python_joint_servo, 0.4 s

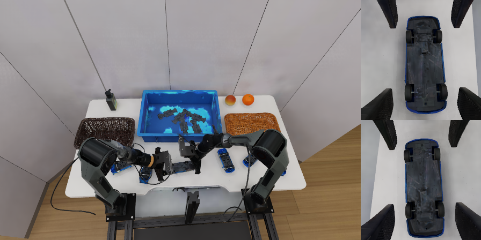R joints 46 100 -45 39 28 -80, 171 -16 79, -6 44 -90, 99 10 -2, 62. L joints -31 98 -20 75 -33 -29, 161 72 64, 6 -65 -76, -99 -11 1, 65. Camera -192 35 1018, 55 -2 -84, -4 -100 0
right.servo_j([0.809, 1.749, -0.788, 0.680, 0.480, -1.400])
right.gripper.move(0.062)
left.servo_j([-0.544, 1.709, -0.353, 1.315, -0.570, -0.500])
left.gripper.move(0.065)

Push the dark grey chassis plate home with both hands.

right.servo_j([0.792, 1.753, -0.763, 0.716, 0.459, -1.461])
right.gripper.move(0.006)
left.servo_j([-0.553, 1.724, -0.354, 1.292, -0.564, -0.480])
left.gripper.move(0.010)
